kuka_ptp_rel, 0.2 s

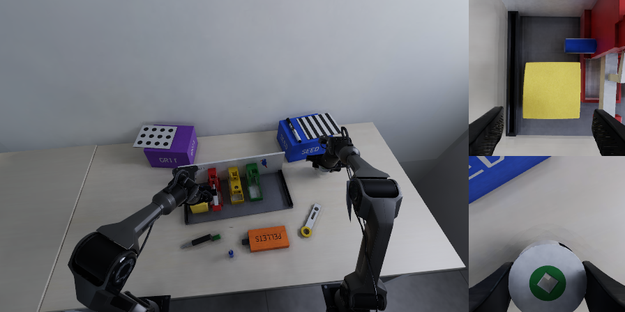R joints -6 125 -92 -4 48 15, 477 -362 50, 24 -9 -97, -32 -95 0, 56. L joints -30 97 -62 14 44 -42, 337 159 116, 35 3 -94, 9 -100 0, 75. Camera -77 17 874, 62 -1 -79, -6 -100 -3

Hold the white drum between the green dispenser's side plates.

R: PTP_REL {A1 0.00, A2 -0.02, A3 -0.09, A4 0.01, A5 0.10, A6 -0.02}
R: GRIP(29.0)
L: GRIP(75.8)
